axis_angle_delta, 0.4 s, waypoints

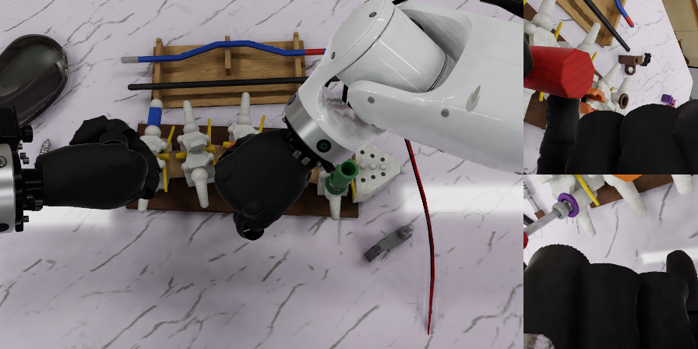R 346 13 123, 12 -2 -99, 41 -91 7, 43, tips -26 -113 211, -14 -165 206, -24 -125 103, -9 -127 94, 10 -120 89. L 385 166 172, 60 6 -79, 2 -100 -6, 20, tips -3 143 194, 3 162 185, -15 136 94, 0 135 82, 16 127 79. Camera 151 -2 700, 35 2 -93, 0 -100 -2

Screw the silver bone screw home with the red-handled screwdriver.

right position: 0.0 0.0 0.0; gripper: 4.5; thumb: 0.1 0.0 0.0; index: 0.0 0.0 0.0
left position: 0.1 0.3 -0.1; rotation: 0.00 0.00 -1.00 16.5; gripper: 0.0; thumb: 0.1 0.1 0.0; index: 0.0 0.0 0.0
